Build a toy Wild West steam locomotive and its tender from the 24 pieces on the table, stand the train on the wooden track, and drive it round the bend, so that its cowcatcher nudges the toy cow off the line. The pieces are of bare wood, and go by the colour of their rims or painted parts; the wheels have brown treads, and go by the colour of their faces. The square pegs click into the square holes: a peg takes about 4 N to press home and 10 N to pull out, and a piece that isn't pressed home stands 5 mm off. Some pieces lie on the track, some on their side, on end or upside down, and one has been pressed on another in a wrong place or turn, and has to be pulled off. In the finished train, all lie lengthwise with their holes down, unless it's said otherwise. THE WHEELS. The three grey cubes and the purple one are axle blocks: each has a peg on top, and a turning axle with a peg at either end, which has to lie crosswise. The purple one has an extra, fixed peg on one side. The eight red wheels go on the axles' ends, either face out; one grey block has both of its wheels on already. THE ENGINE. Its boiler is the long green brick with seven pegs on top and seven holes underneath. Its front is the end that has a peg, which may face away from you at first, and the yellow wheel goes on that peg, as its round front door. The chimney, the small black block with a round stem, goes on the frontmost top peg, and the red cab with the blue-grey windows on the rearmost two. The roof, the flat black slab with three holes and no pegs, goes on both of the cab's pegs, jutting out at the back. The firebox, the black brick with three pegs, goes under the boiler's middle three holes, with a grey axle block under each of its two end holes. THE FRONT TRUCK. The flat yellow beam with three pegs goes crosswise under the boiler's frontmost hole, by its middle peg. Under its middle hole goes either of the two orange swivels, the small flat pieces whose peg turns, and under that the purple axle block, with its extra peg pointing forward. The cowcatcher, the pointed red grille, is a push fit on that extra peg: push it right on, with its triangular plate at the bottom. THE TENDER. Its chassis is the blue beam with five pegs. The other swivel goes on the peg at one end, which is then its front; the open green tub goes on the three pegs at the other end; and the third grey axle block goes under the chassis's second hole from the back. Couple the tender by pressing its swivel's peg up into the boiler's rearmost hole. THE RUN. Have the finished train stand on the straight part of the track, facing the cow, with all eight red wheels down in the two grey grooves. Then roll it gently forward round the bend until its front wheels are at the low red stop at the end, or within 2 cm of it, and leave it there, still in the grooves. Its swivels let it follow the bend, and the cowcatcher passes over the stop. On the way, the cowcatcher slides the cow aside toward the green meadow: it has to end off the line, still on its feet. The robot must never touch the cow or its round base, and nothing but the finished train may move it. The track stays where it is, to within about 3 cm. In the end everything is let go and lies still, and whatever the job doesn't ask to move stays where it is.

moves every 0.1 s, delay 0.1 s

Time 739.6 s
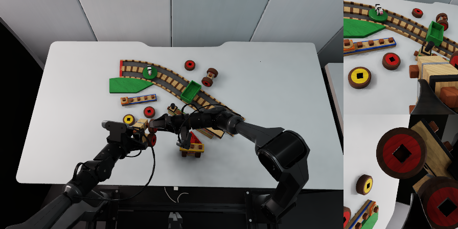C568 R486696317406534499466406491051 L475695312533560573594472480031

hold
hold
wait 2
R500501500501500498490
R500502500503500498490
R500503501504500497490
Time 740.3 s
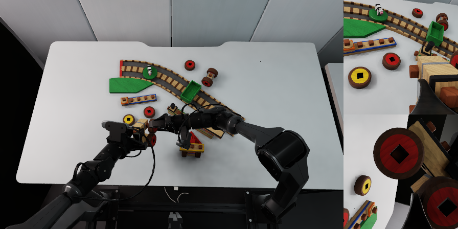C568 R485696317406534499467406491051 L475695312533560573594472480031

R501503501504500497490
R501502501503500498490
R500501500503500498490
hold
hold
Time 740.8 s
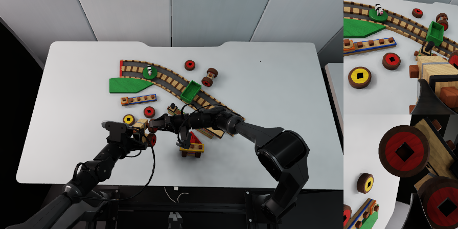C568 R486697317406535500465407489051 L475695312533560573594472480031

hold
hold
R501498500
R500498500
hold
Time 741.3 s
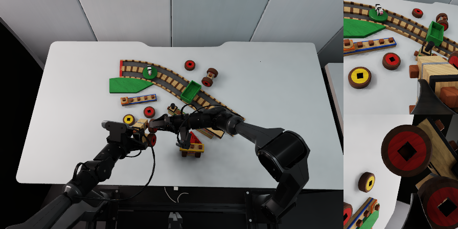C568 R486697317407536501464408488051 L475695312533560573594472480031

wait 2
R500498499500500502490
R499496499501499503490
R499497499
R499497499
R498499500
